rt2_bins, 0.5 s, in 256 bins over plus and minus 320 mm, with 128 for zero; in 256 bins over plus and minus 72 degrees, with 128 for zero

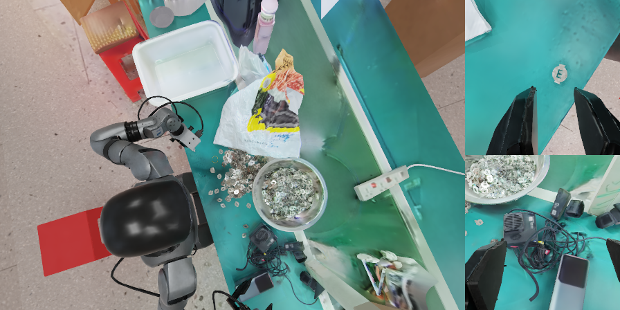R 166 -277 213, 74 32 -59, 40 -92 -1, 80. L 71 244 59, 18 -30 -94, -84 -54 1, 28. Camera 173 9 875, 5 17 -98, 96 -29 0

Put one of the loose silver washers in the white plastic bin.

0 128 128 128 128 128 128 0 126 127 126 128 127 127 167
